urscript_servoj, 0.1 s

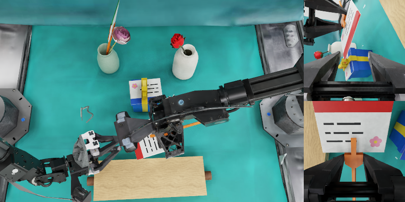R joints 8 16 -1 0 71 -6, -72 -45 141, 0 3 -100, 96 28 1, 29. L joints -41 10 47 105 61 -72, -104 79 140, 36 -89 -28, -35 15 -93, 44. Camera -222 0 827, 33 -2 -94, -1 -100 2
servoj([0.1479, 0.2879, -0.0131, 0.0008, 1.2420, -0.1117]) # right
rq_move(149) # right
servoj([-0.7144, 0.1832, 0.8120, 1.8240, 1.0679, -1.2649]) # left
rq_move(94) # left

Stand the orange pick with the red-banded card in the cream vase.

servoj([0.0727, 0.0667, 0.2203, -0.0037, 1.0065, -0.0863]) # right
rq_move(189) # right
servoj([-0.7311, 0.0673, 0.7539, 1.5072, 0.9025, -1.3587]) # left
rq_move(93) # left
